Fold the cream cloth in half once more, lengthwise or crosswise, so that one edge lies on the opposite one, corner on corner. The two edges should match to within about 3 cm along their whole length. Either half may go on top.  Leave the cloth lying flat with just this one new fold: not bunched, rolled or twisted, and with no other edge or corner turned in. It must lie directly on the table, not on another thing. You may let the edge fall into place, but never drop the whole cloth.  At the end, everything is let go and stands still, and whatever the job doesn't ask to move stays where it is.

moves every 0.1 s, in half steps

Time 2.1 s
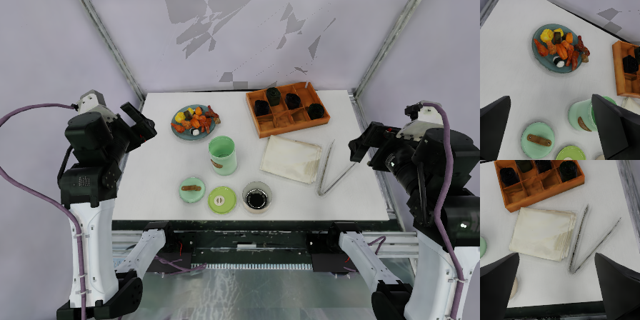C560 R581620330505541591598514489085 L424625350484537592590468528085

R478524522496502502500
R455546546490502501500
R424582581484506504495
R421598611484522504495
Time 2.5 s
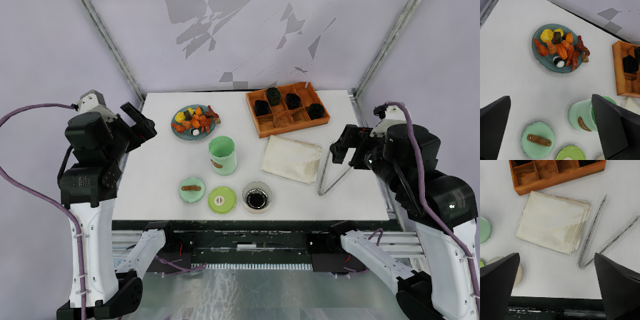C560 R570631335496550586599512497083 L424625350484537592590468528085

R421610629483534506494
R413610634487534509500
R407602632491530513495
R403602627493526515500
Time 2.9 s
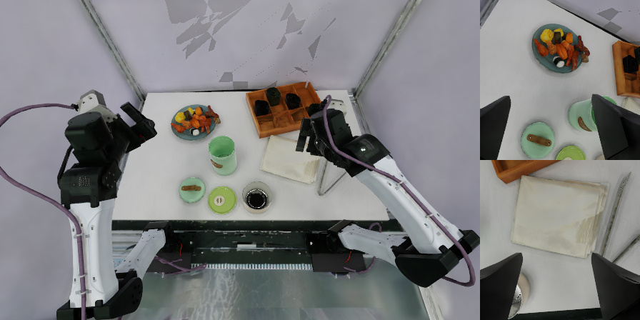C560 R555655354507567574599507485077 L424625350484537592590468528085

R407592614496522518495
R410590606496520516500
R419584593494518516500
R424574585495516514500
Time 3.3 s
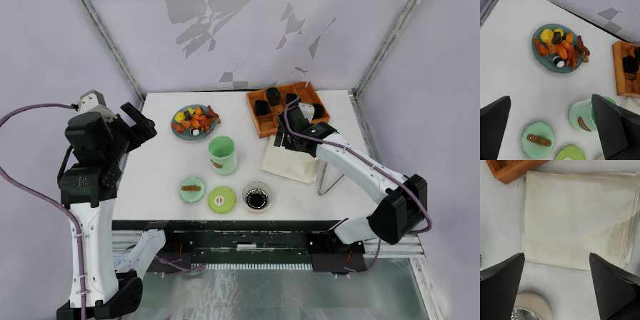C560 R544676368511576564597506477074 L424625350484537592590468528085

R430550578500514516500
R433530572502510516500
R440520559504508516495
R447514549503506514495
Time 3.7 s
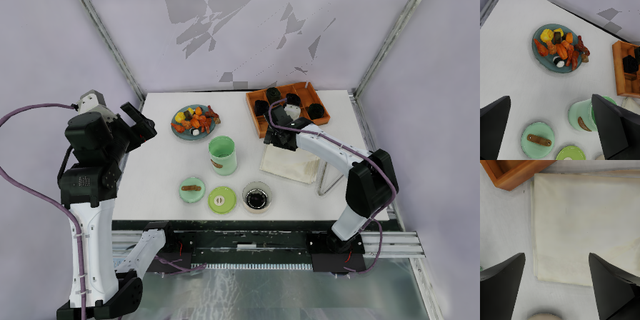C560 R536688377512580559596507472071 L424625350484537592590468528085

R456506538503506512500
R463498531505504511500
R470488523507504511500
R476482518507502509500
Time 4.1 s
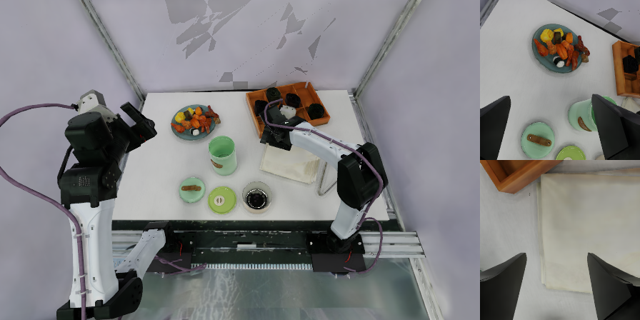C560 R534692379511581557595508470069 L424625350484537592590468528085

R478476516507502507500
R480474516507502507500
R483476514507502507500
R485476513507502507500
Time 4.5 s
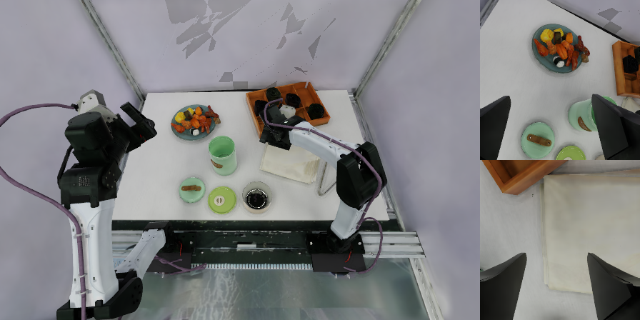C560 R533692380510581558595509470069 L424625350484537592590468528085

R485478511508502505500
R485476511508502505500
R485478511508502505500
R485478511508502505500
R485478511508502505500
R487476511508502505500
R487478511508502505500
R487478511508500505500
R489480511508502503500
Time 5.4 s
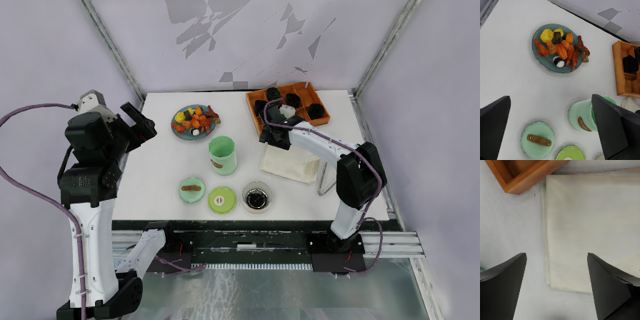C560 R532691380510581558595510470069 L424625350484537592590468528085

R489480511506502503500
R491480509506502503500
R493480509506502503500
R495484508
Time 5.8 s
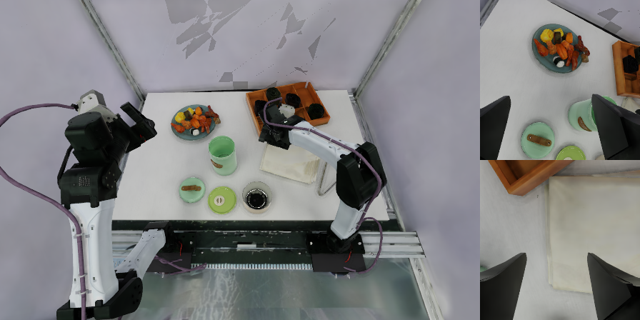C560 R532691381509580559595511470069 L424625350484537592590468528085

R495484508
R495484508
R495484508
R495484508
R495484508
R495484508
R495484508
R495484508
R495486506
R498490504
hold
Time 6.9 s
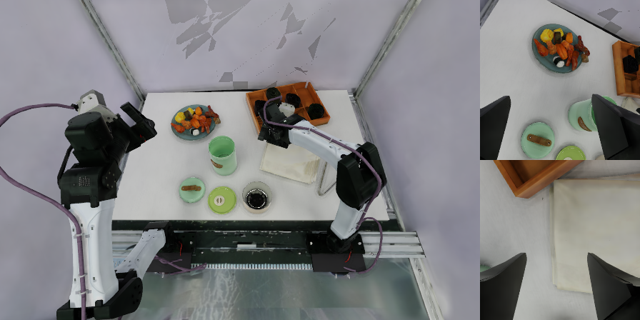C560 R531689381508580560594513470069 L424625350484537592590468528085

hold
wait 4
R504500498
R504502498
hold
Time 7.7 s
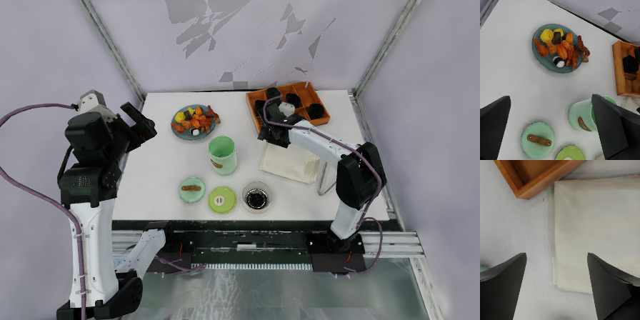C560 R531689382509579560594513470069 L424625350484537592590468528085

hold
R492524497491496505492
R484548498483494510492
R474574498474492518487
R470590499467490525492
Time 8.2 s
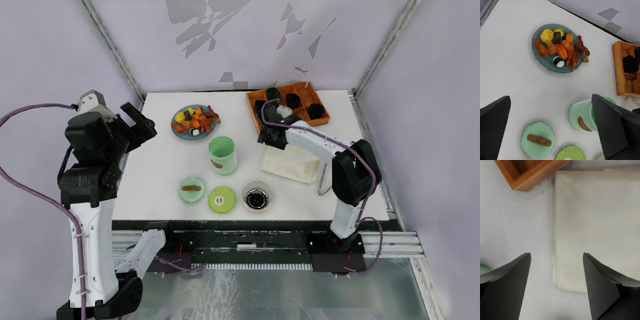C560 R529696381506584554595512471057 L424625350484537592590468528085

R470588499467490531488
R474578503471490533493
R475564506475490534490
R474558503477490532494
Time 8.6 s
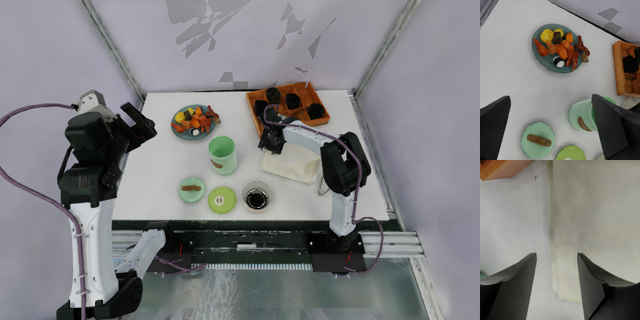C560 R527709380496591540594517470045 L424625350484537592590468528085

R478548502479490526493
R482540502484490525500
R484532502488490519500
R486534501490490517500
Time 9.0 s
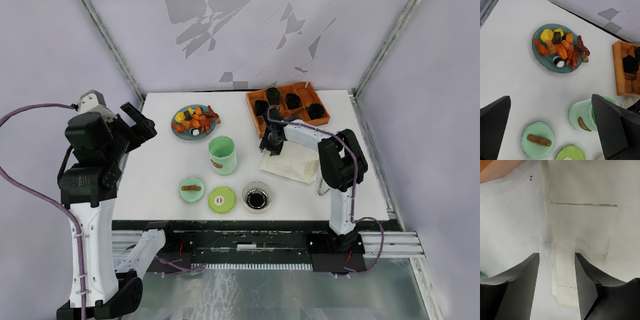C560 R526712380489593534593522470040 L424625350484537592590468528085

R486530501493492513460
R486530503493492511460
R482530502495494512474
R494526495493494507492
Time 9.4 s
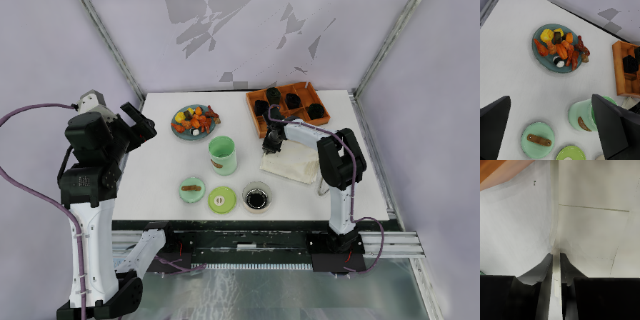C560 R525713382487593533593524471009 L424625350484537592590468528085

R494524495493496507492
R494524495493496507492
R495514493493494507492
R495504491495494508492
R497488490495494508492
R497472488495494508492
R501454486495494508492
R502438484495494510492
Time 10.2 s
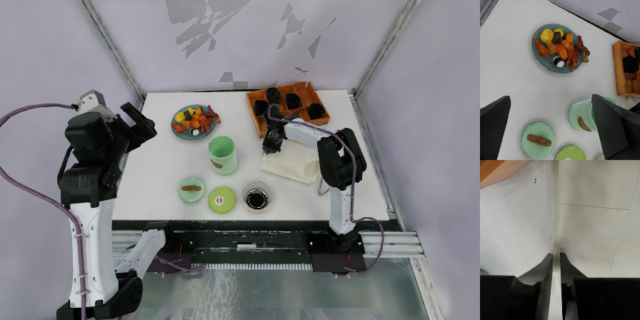C560 R525712381486594532593523471009 L424625350484537592590468528085

R502428484497496510492
R501418486499496510492
R503424488499496508492
R503434488499496508492
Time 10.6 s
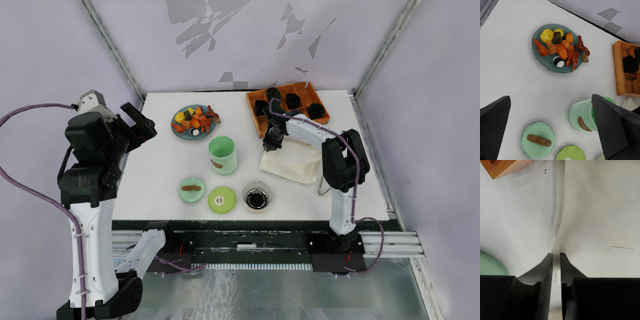C560 R525705380486594531593524471009 L424625350484537592590468528085

R503452488499496508492
R503464488499496508492
R503466490499496508492
R501468492501496508492
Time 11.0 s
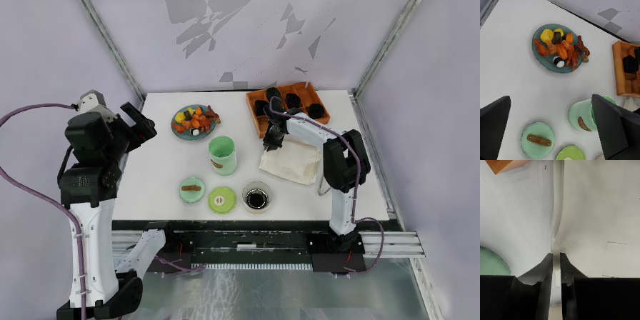C560 R526703380486594530593523471009 L424625350484537592590468528085

R501466494501496508492
R500466496501496508492
R501466494501496508492
R500468496503496508492
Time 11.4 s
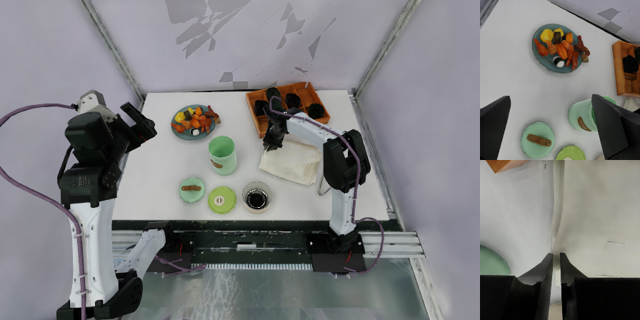C560 R526703380486594530593523471009 L424625350484537592590468528085

R500470496503496508492
R500470496503496510492
R501468494501496510492
R501470494501496510492
R500468496503496508492
R502470496503496508492
R502470496503496508492
R500470496503496508492
R500470496503496508492
R509446493503496512492
R517424492503496514492
R540398486506496519492
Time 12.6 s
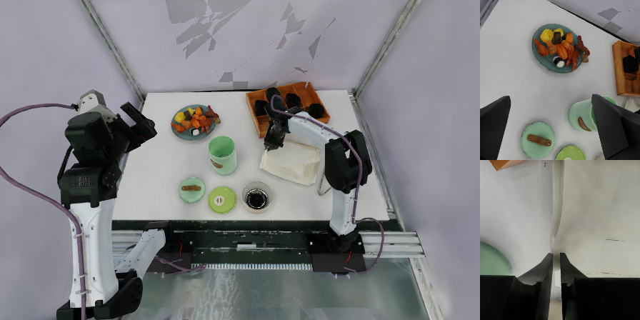C560 R527700379485594530593524471009 L424625350484537592590468528085

R556380483508496523492
R579380473509496529492
R592396463509494533492
R607430450507490535492
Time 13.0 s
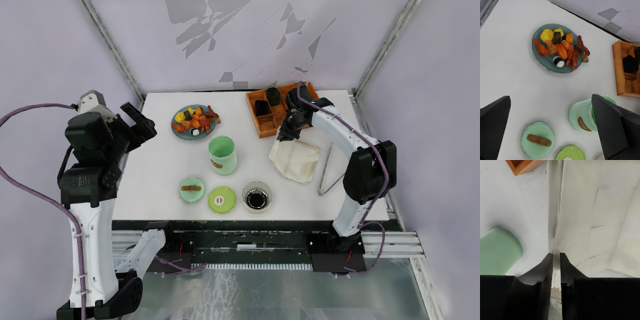C560 R540683379476589538588537470009 L424625350484537592590468528085

R616458441505488537492
R614486441505484537492
R610502444508484539492
R593524449512482539492
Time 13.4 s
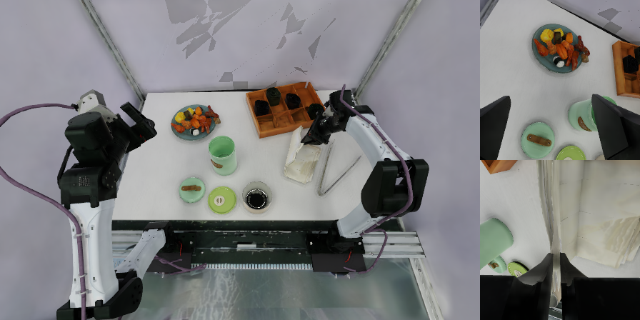C560 R562682372465586538581548466009 L424625350484537592590468528085

R581540453516480538492
R564550462519480536492
R551554469521480532492
R536558477521480530492
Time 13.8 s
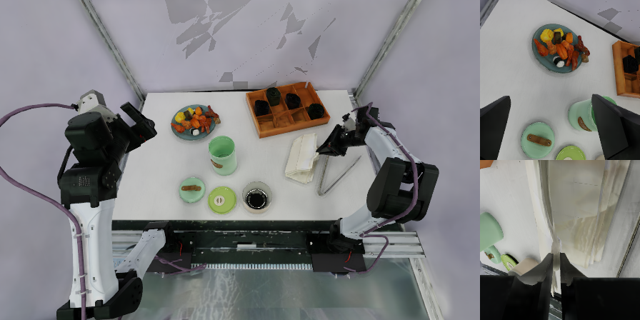C560 R577690366455580540575558468009 L424625350484537592590468528085

R528566483519482528492
R519570486516484524492
R513564485516486522492
R505552488516488518492
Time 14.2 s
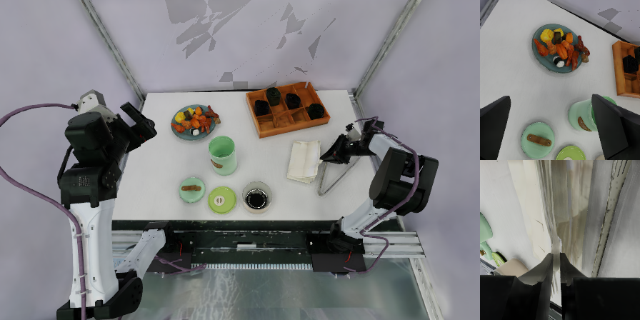C560 R582702365449576541572564472009 L424625350484537592590468528085

R501546490515488515492
R497534492513490515492
R493526491511492513492
R489514491511494513492
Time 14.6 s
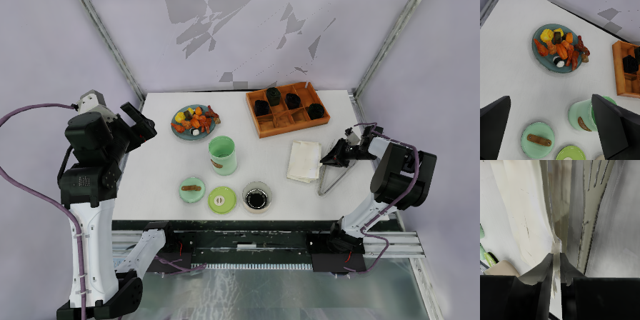C560 R584707365447574541572565475009 L424625350484537592590468528085

R489506491509494513492
R487502491509494513492
R487500489507496515492
R487500489507496515492
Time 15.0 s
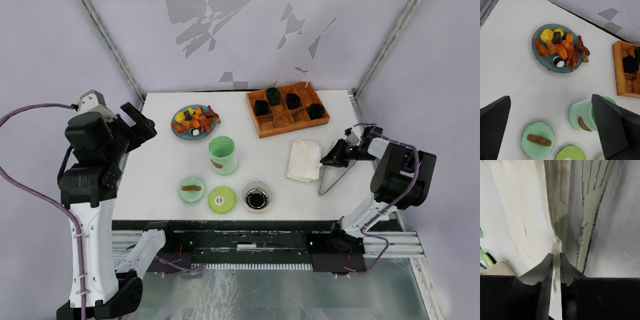C560 R584708365447574542572565476009 L424625350484537592590468528085

R487500489507496515492
R487500487505496515492
R487500487505496515492
R487502487505496515492
R487502487505496515492
R487500487505496515492
R487500487505496515492
R487500487505496515492
R487500487505496515522
R487500487505496515522
R487500487505496513520
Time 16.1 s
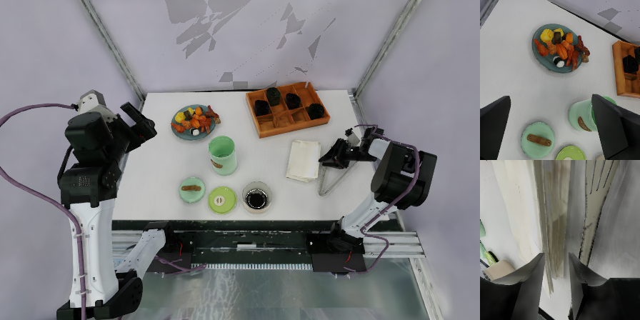C560 R584708364445571543570568478028 L424625350484537592590468528085

R489500489503496508500
R491500493501496506500
R494500495
R494500497
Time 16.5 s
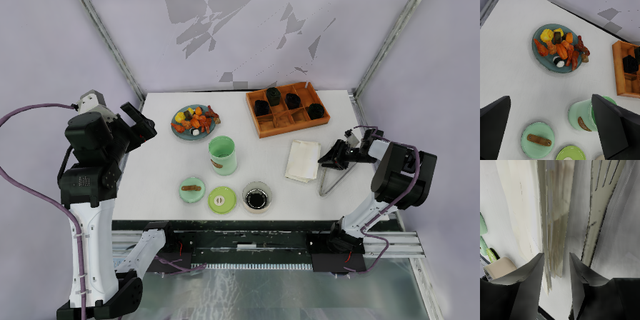C560 R583708364443570543569569479029 L424625350484537592590468528085

R507476493502502496500
R519454490503506488500
R529420489506510478500
R535392487509512469500
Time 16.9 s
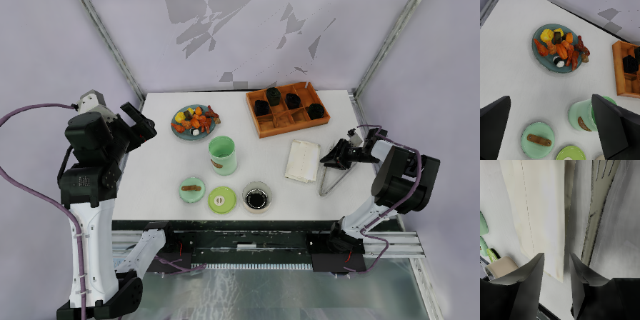C560 R585703362446571545571567479029 L424625350484537592590468528085

R529378493510514463500
R522378500510516461500
R508394501505516464500
R496410500501516470500
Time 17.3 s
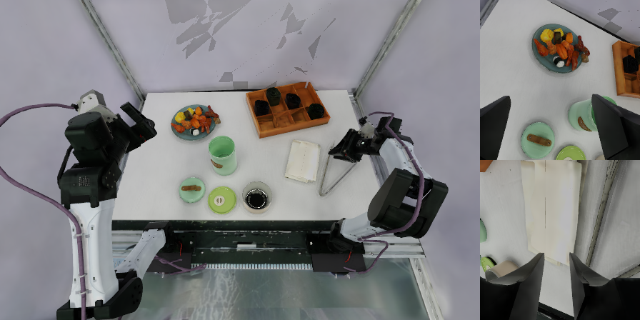C560 R588687363462575553581555480029 L424625350484537592590468528085

R488428501498514476500
R492438503500514480500
R496452502500514484500
R500460502501512488500
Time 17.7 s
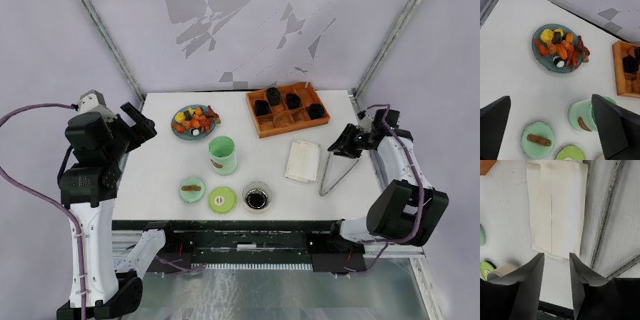C560 R586681363469579553584549476029 L424625350484537592590468528085

R502464504503510490500
R504468504505508492500
R501466506507506495500
R501466508507504495500
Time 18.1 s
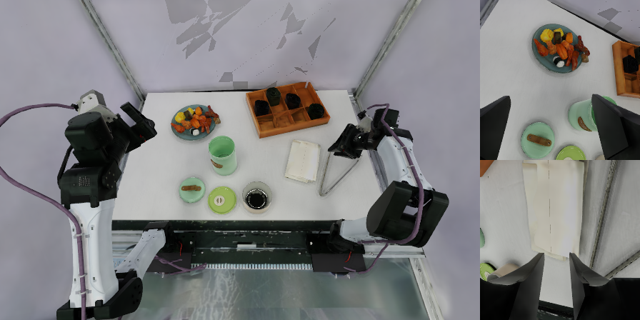C560 R586681362471580552584548474029 L424625350484537592590468528085

R501466508507504495500
R501466508507504495500
R501468508507504495500
R501468508507504495500
R501468508507504495500
R501468508507504495500
R501468508507504495500
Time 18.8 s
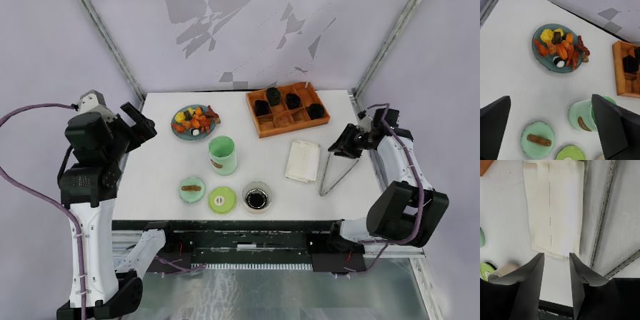C560 R586681362471580552584547474029 L424625350484537592590468528085

R501468508509504495500
R499470508509502495500
R498480504504502496500
R500488502
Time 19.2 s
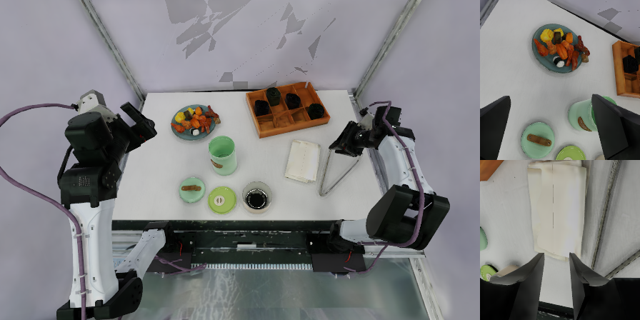C560 R586678363473579555585547474029 L424625350484537592590468528085

R500492502
R500494502
R500494502
R500494502
R500494502
R500494502
R500494502
R500494502
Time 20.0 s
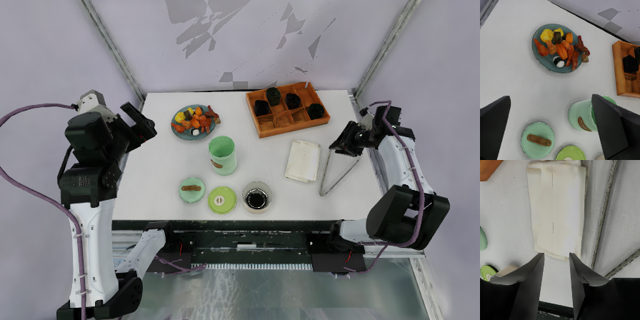C560 R586678363473579554585547474029 L424625350484537592590468528085

R500494502
R500494502
R500494502
hold
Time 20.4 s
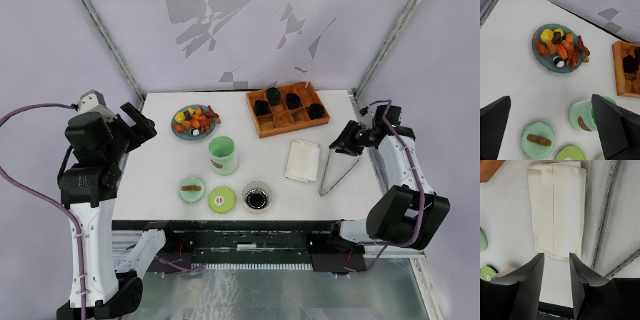C560 R586677363474579555585546474029 L424625350484537592590468528085

hold
hold
hold
hold
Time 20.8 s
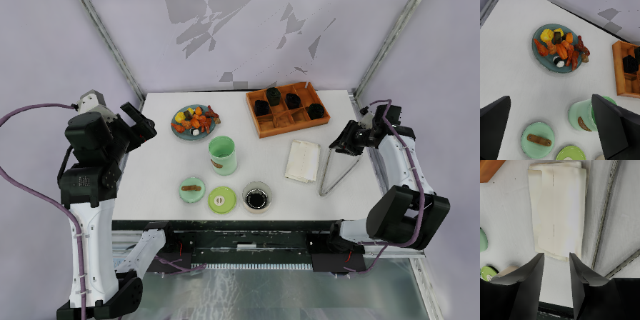C560 R586677363474579555585546474029 L424625350484537592590468528085

hold
hold
hold
hold
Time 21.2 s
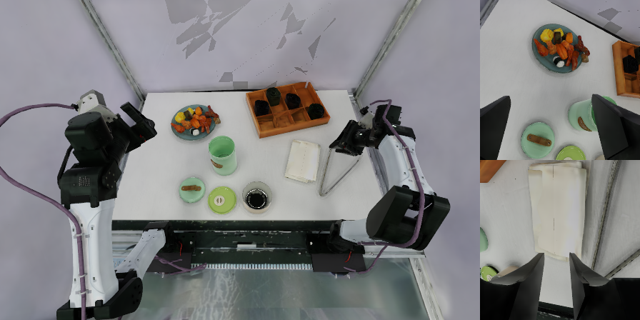C560 R586677363474579555585546474029 L424625350484537592590468528085

hold
hold
hold
hold
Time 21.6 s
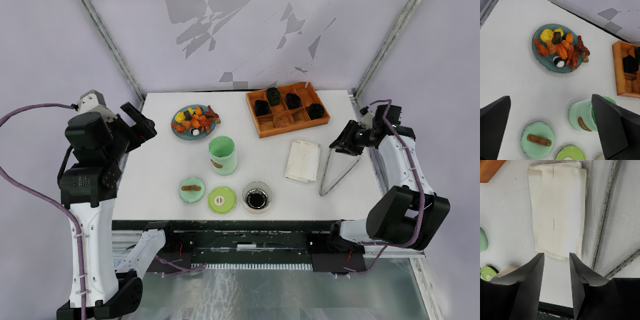C560 R586677363474579555585546474029 L424625350484537592590468528085

done
